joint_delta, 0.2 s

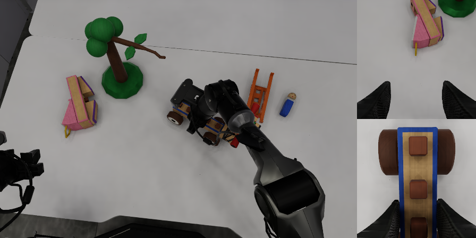R joints 29 131 -104 8 56 -42, 419 -29 74, 11 22 -97, 92 -39 2, 31. L joints 2 42 -41 3 56 -5, 202 333 252, 57 8 -82, 14 -99 -1, 49. Camera 108 -23 870, 34 5 -94, 15 -99 0

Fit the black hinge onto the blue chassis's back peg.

R502511499499497502489 L500500500500500500501
